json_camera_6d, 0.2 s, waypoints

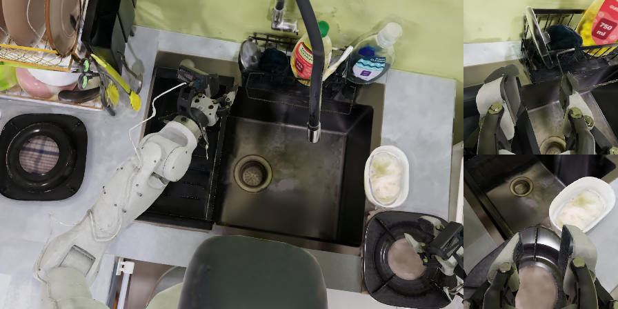R 398 162 1005, -61 -50 62, 72 -68 17, 40. L -14 -165 1109, 54 -70 47, 84 40 -38, 41. Camera 1166, 0 -23 -97
{"right": {"position": [0.398, 0.162, 1.005], "rotation": [-0.334, -0.544, -0.770, 0.716, -0.677, 0.167], "gripper": 0.040}, "left": {"position": [-0.014, -0.165, 1.109], "rotation": [-0.079, -0.595, -0.800, 0.836, 0.398, -0.379], "gripper": 0.041}}

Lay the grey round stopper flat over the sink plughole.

{"right": {"position": [0.398, 0.162, 1.005], "rotation": [-0.332, -0.538, -0.775, 0.715, -0.680, 0.165], "gripper": 0.040}, "left": {"position": [-0.001, -0.186, 1.104], "rotation": [-0.155, -0.755, -0.637, 0.848, 0.229, -0.478], "gripper": 0.040}}
